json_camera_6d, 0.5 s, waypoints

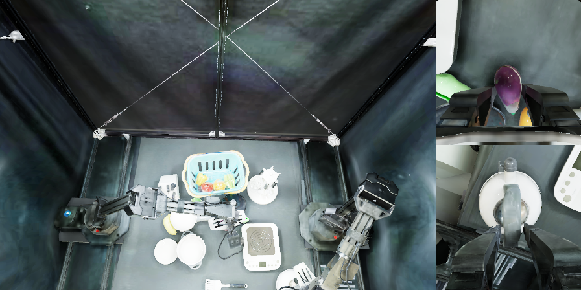R 299 519 1001, -14 48 86, -40 -83 40, 27. L 29 340 1196, -7 47 88, -95 23 -20, 32. Camera 1241, 3 -44 -90
{"right": {"position": [0.299, 0.519, 1.001], "rotation": [-0.907, 0.286, -0.310, -0.397, -0.829, 0.395], "gripper": 0.027}, "left": {"position": [0.029, 0.340, 1.196], "rotation": [0.291, 0.852, -0.435, -0.954, 0.225, -0.197], "gripper": 0.032}}

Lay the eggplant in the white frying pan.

{"right": {"position": [0.299, 0.518, 1.000], "rotation": [-0.910, 0.279, -0.306, -0.389, -0.832, 0.396], "gripper": 0.039}, "left": {"position": [-0.018, 0.304, 1.123], "rotation": [0.140, 0.874, -0.465, -0.989, 0.102, -0.107], "gripper": 0.021}}
